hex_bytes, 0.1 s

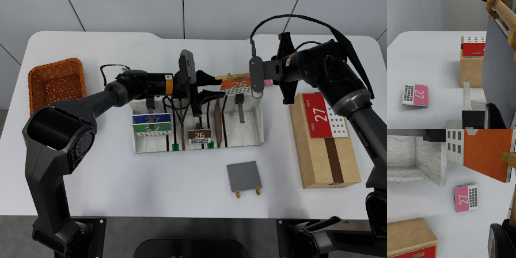R 210 593 391, -6 87 49, -12 -49 86, 16. L 73 650 375, 96 25 13, 13 2 -99, 32. Camera 877, 1 93 37, 100 -1 0

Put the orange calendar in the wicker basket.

800800800800800800FFF7FD80282A800800800AAE
